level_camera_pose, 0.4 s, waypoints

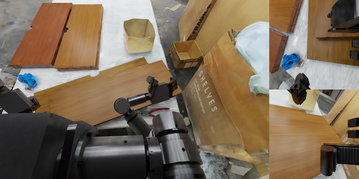R 163 605 352, -9 58 81, -94 -31 12, 124, tips -60 -28 152, -102 -169 146, -78 -190 142, -6 -90 64. L -599 619 219, -47 66 58, 65 71 -28, 129, tips -62 47 147, -95 192 126, -74 219 119, -11 105 33. Camera 758, 2 90 44, 100 -2 0
R541651338491558581406469512124t500500500i500500500m500500500r500500500 L350655305453566558565571472129t500500500i500500500m500500500r500500500

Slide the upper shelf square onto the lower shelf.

R549650339480577561405470507124 Li500499500
